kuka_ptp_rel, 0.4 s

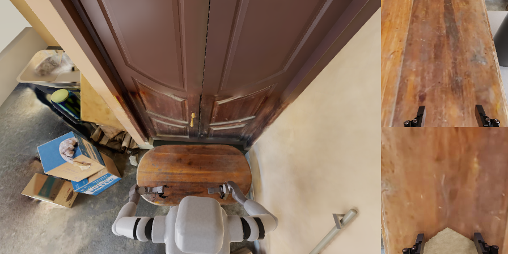R joints 3 41 -53 -80 -28 23 43, 222 -235 16, 0 10 -100, 100 1 0, 70. L joints -1 40 37 -53 4 -35 -50, 222 238 49, 0 -72 -69, -100 0 0, 70. Camera 59 23 1519, 48 0 -88, -1 -100 -1

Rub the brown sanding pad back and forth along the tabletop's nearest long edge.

R: PTP_REL {A1 -0.44, A2 1.60, A3 0.68, A4 0.41, A5 0.84, A6 -2.00, A7 -0.49}
